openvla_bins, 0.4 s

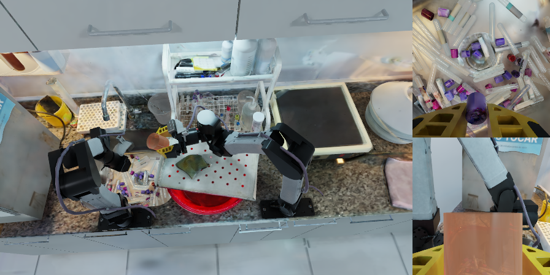R -159 20 829, -97 21 -9, -23 -89 39, 50. L -354 123 1064, 20 36 91, 91 27 -30, 14. Camera 967, -2 -48 -88

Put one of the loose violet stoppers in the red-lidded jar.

128 128 128 128 128 128 80 166 100 41 144 166 122 21
